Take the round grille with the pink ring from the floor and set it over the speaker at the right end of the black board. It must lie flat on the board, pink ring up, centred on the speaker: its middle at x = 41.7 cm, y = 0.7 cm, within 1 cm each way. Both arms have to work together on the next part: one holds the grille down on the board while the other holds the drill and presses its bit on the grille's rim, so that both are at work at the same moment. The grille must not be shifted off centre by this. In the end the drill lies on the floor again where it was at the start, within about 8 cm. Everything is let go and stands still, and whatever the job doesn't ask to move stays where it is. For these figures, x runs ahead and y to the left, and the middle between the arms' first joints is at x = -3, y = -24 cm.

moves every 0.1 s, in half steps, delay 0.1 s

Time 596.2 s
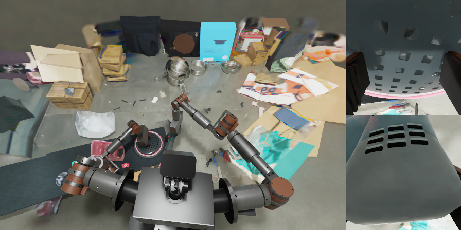C555 R512787415509600496537500593061e567713370 L457836417534594499501500600056e388785356

R498508499
R500506500
R500504500
R500506500
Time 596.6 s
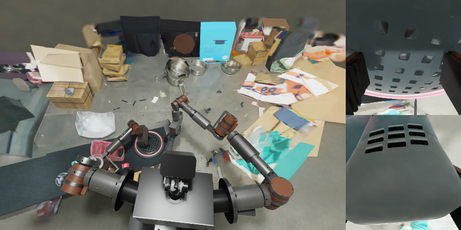C555 R512789415508600496537500593061e567713370 L457836417534594499501500600056e388785356

R500506500
R498504499
R500504500
hold
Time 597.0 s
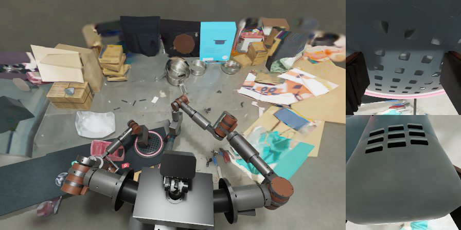C555 R512790415509600496537500593061e567714370 L457836417534594499501500600056e388785356

R500504500
R500506500
R500506500
hold
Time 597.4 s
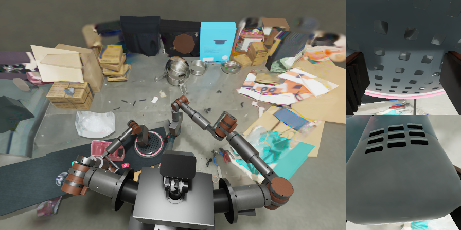C555 R512791415509600496537500593061e566714370 L457836417534594499501500600056e388785356

R500504500
R500504500e497512498
R501504498e497514498
R499508497
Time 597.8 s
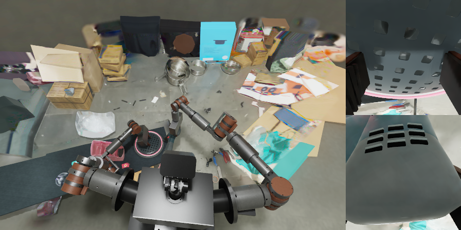C555 R512791415509600497537500593061e566715369 L457836417534594499501500600056e388785356

R500506500
hold
hold
hold
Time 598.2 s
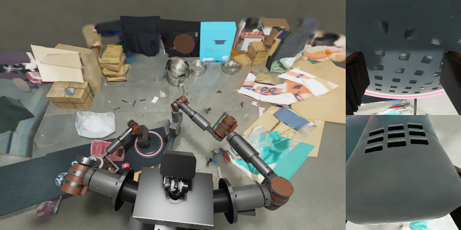C555 R512791415509600497536500593061e566715370 L457836417534594499501500600056e388785356

hold
R500504500
R500506500
R500506500
R498506499
R498504499
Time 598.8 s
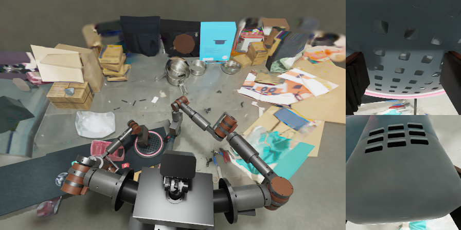C555 R512791415509600497535500594061e566715370 L457836417534594499501500600056e388785356

R498506499
R498504499
R498504499
R498504499
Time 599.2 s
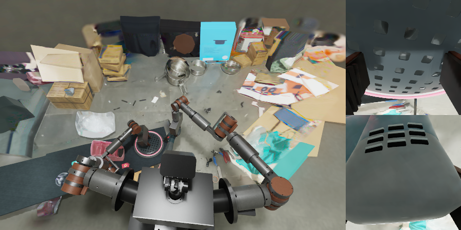C555 R512791415509600497536500593061e566716370 L457836417534594499501500600056e388785356

R498504499
R498504499
R498504499
R498504499
R500504500
R500504500
R498504499
R498504499
R498504499
R498504499
R497504501
R497504501
R498504499
R498506499
R498504499
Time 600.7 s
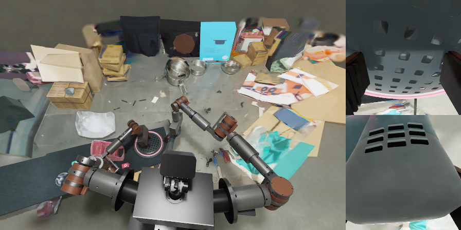C555 R512791415509600497536500593061e566716370 L457836417534594499501500600056e388785356

R498504499
R498504499
R498504499
R503494499
R508482498
R511478497
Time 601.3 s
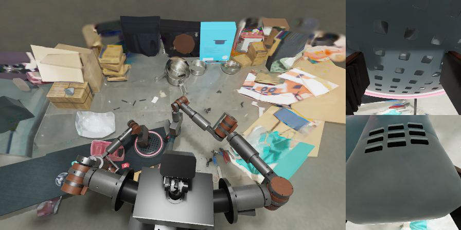C555 R512791415509600497536500593061e568716370 L457836417534594499501500600056e388785356

R513476499502502501490
R510482499
R516492501502504501490
R524494499502508501490
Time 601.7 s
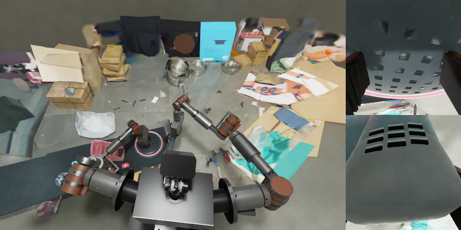C555 R514787414508600497537500593061e573718373 L457836417534594499501500600056e388785356

R529496499502510501490
R529496499501508503490
R529496499501508503490
R516498501
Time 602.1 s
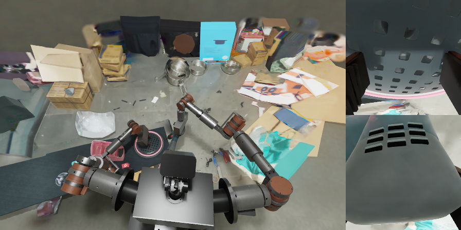C555 R521785413506600498544499590061e582721376 L457836417534594499501500600056e388785356

R516500501502506501490 L497496501
R524500499503508502490 L497488501
R529502499503508502490 L497484501
R530502498501508503490 L498484503
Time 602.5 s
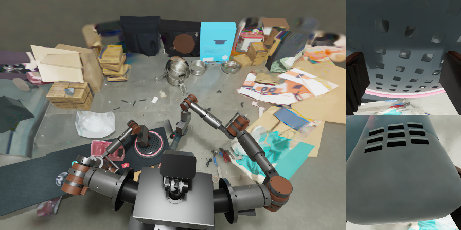C555 R524785413505600499548498588061e588724377 L457836417534594499501500600056e388785356

R528502496501510503490 L498484503
R529502499503510502490 L499484502
R516500501 L500492500
R516502501501506503490 L495492504
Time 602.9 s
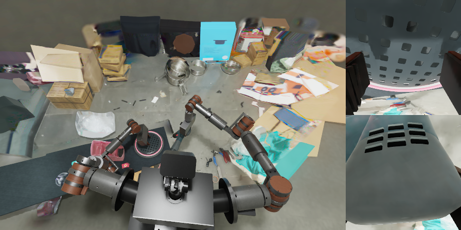C555 R530786412503600500553498585061e596727378 L457833417534594499502500600056e388785357

R524504499501508503490 L491484506
R529506499502510501490 L490482508
R527506498503510502490 L490484508
R527504498502508504490 L490484508
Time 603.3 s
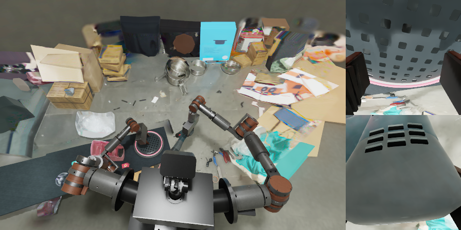C555 R535786412501600502558498581061e602729378 L455830418534594499502500600056e387784358

R529504499501510503490 L490482508
R529506499502510501490 L490482508
R517504499 L494490506
R517504499501506503490 L492488505
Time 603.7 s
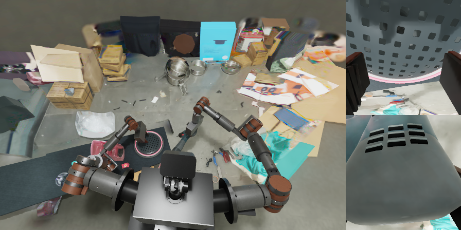C555 R541787412500600503564498577061e610732378 L453826419534594499501500600056e386783360

R524504499502510504490 L486484508
R529506499503510502490 L486482510
R529506499502508501490 L486480510
R529506499501510503490 L486480510
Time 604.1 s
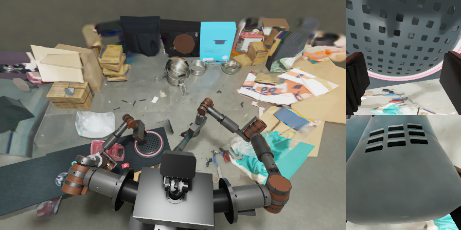C555 R545788411499600504568498573061e615734377 L450823421534594499501501600056e385781362

R527504498502510504490 L486482510
R527504498502510504490 L486482510
R524508499502508501490 L484480511
R521512501502506501490 L484480511
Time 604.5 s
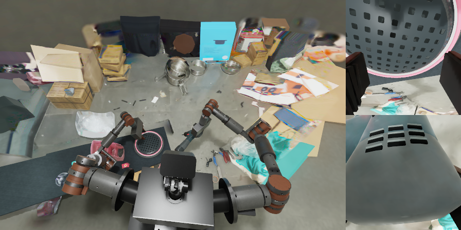C555 R552789411497600506573498568061e622736376 L447818423534594499501501600056e383779364

R519512500501508503490 L485480512
R520512498502508501490 L483482513
R519510500502506501490 L483482513
R519510500501506503490 L484480511
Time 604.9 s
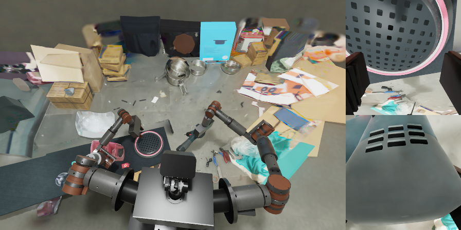C555 R555791411496600507576498565061e627738375 L443814425534594499501501600056e381778366

R519512500501508503490 L484480511
R515510498502506501490 L487486509
R512512500 L489486510
R511516502502504501490 L485482512
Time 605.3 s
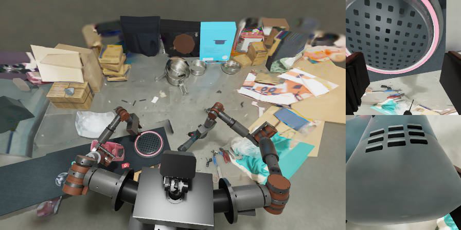C555 R559794410495599509579499561061e631740373 L440811427534594499501501600056e380776368

R512518500 L483480513
R513518499500504500490 L484480511
R512518500499506502490 L484480511
R510518499 L484480511
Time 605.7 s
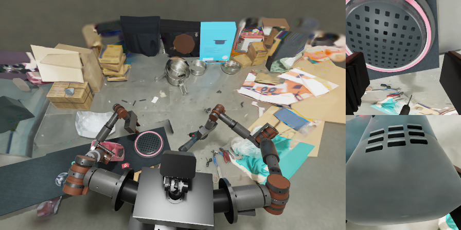C555 R561797410494599509580499559061e633742371 L437806429534594499501500600056e378773371

R512520500502504501490 L484482511
R509514501 L487486509
R506518499 L494494506
R503526499500502500490
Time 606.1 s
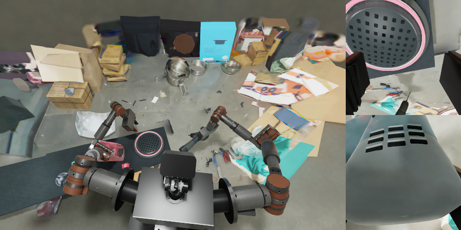C555 R563801411494599510582499557061e636744370 L434803431534594499501500600056e377771372

R503528499
R503528502500502500490
R503528502
R503528499500502500490
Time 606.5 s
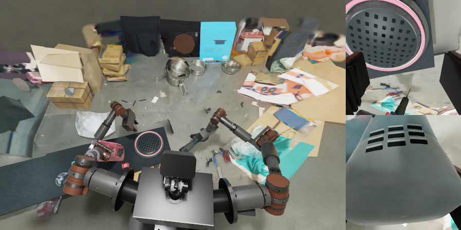C555 R564807411494599511583499557061e636746368 L434803431534594499501500600056e377771373

R503526499
R503526499
R500528500
R500528500
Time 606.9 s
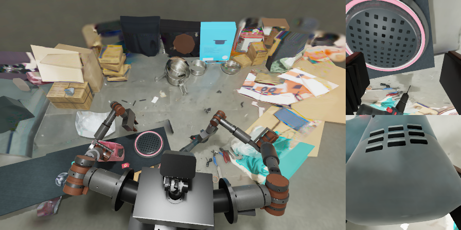C555 R564813411494599511583499556061e636749367 L434803431534594499501500600056e377771373

R500528500
R500528500
R500528500
R500528500
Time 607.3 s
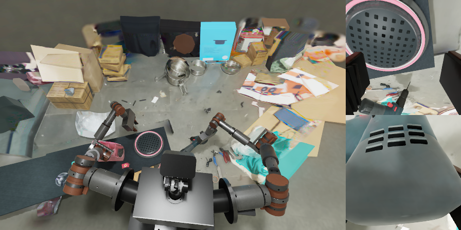C555 R564819411494599511583499556061e636751365 L434803431534594499501500600056e377771373

R498518499
R498518499
R500524500
R501528498
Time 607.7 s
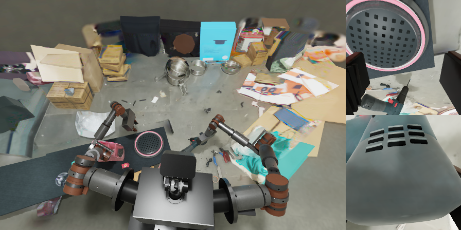C555 R564824411494599511583499556061e635753364 L434803431534594499501500600056e377771373

R501528498
R501528498
R501526498
R500526496502502501490
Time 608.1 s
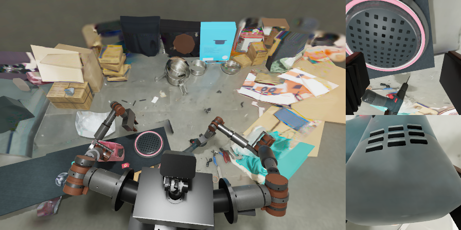C555 R564830411494599511583499556061e635755363 L434803431534594499501500600056e377771373

R502526494
R505526492501500503490
R504528493502500504490
R505528492
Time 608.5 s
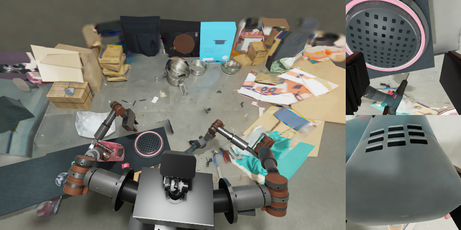C555 R564835410492599512583500556061e636758360 L434803431534594499501500600056e377771373

R504516493
R504514493503500502490
R505520492507500504490
R509526486505500503490
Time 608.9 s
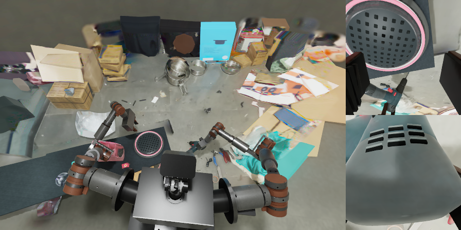C555 R565839408490598515583500556061e638760358 L434803431534594499501500600056e377771373

R510526488505502503490
R511524486507502504490
R506514490
R508514491503500502490
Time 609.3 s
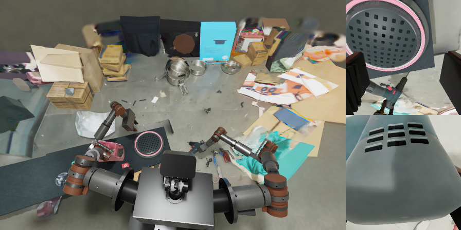C555 R567844406487597519583500556062e643763353 L434803431534594499501500600056e377771373

R509520489507500504490
R510524485507500504490
R510524485507502504490
R511524486508502505490
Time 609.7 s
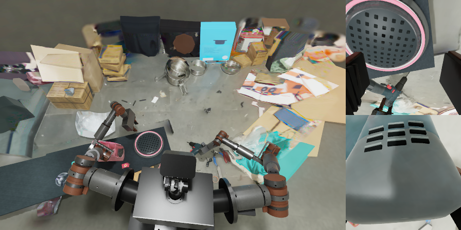C555 R568848404484596524583499556062e647765349 L434803431534594499501500600056e377771373

R510524485507502507490
R511524486506502506490
R509526489508500505490e520504479
R507528488510500506490
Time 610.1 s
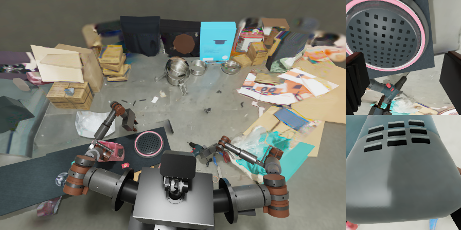C555 R570853402480593531583500556062e651767343 L434803431534594499501500600056e377771373

R509526489508502505490
R509526486508502505490
R506524490507502507490
R505526492507500507490
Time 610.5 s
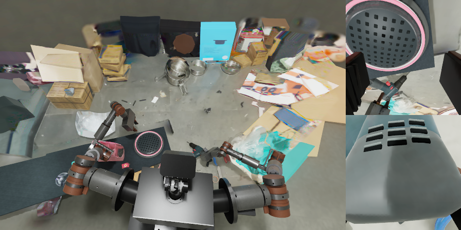C555 R571858400475589538583499556061e655769338 L434803431534594499501500600056e377771373

R503528495508500505490
R503528495508502505490
R503528495509502508490
R502526497509502508490
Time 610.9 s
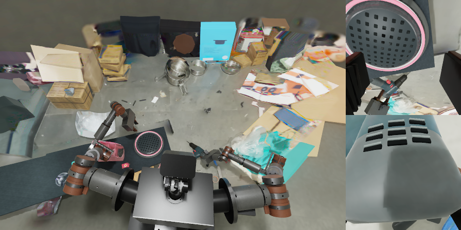C555 R572864399471585544583499556062e656771333 L434803431534594499501500600056e377771373

R502520497505502503490
R498518499502502504490
R495516504504502505490
R497516505505500503490
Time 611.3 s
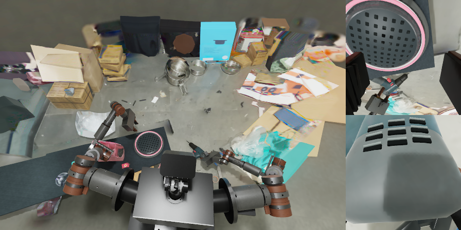C555 R572868399468582548583499556062e656774329 L434803431534594499501500600056e377771373

R497516505504500505490
R497514505504502505490
R498512503
R496510502503502502490
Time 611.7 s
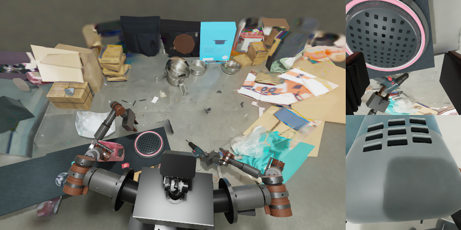C555 R571871401466579551583499556061e654776327 L434803431534594499501500600056e377771373

R495508504
R497510501502500504490
R498508503
R499508502
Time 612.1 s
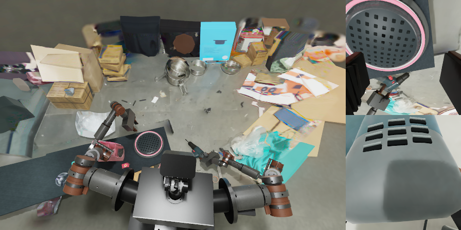C555 R570873401465577553583499556061e653777326 L434803431534594499501500600056e377771373

R497506501
R497506501
R499504502502502501490
R499504502
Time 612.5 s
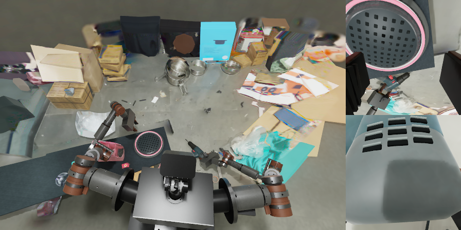C555 R570874402465577554583498556061e652778326 L434803431534594499501500600056e377771373

R500506500
R499504502
R499504502
R499504502501500503490
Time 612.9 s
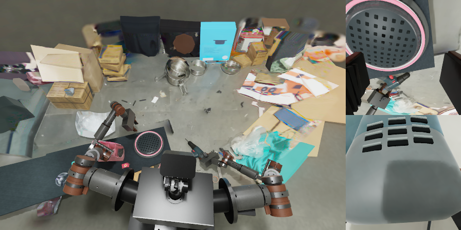C555 R570875402465576554583499556061e651778326 L434803431534594499501500600056e377771373

R499504502
R500506500
R498506499
R500504500
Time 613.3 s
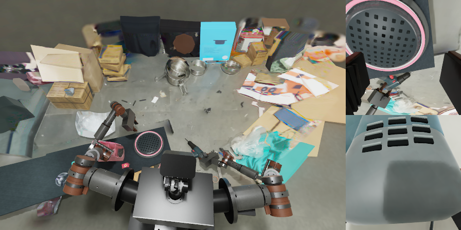C555 R569876402464576554583500556061e651778326 L434803431534594499501500600056e377771373

R499504502
R499504502
hold
hold
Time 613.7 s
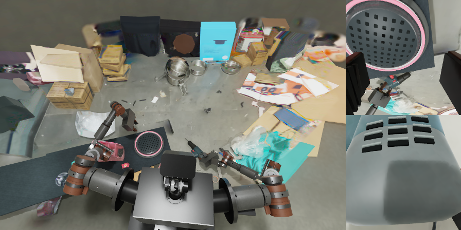C555 R569876403464576554583500555061e650779326 L434803431534594499501500600056e377771373

hold
hold
R500500500502500501514
R500500500502500501511
R500500500500500500506
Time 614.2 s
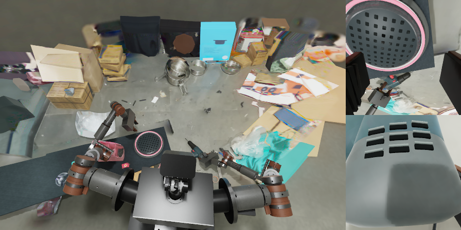C555 R569876403463575555583500555070e650779326 L434803431534594499501500600056e377771373

hold
hold
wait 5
R502488497
R504478493
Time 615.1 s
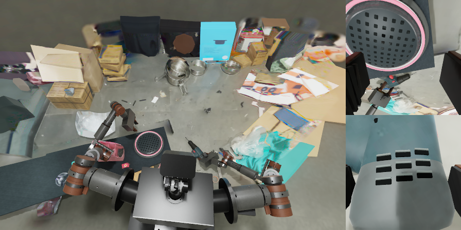C555 R568875403463575555583500556073e650779326 L434803431534594499501500600056e377771373

R507476493
R507476493
R507474493
R504478493
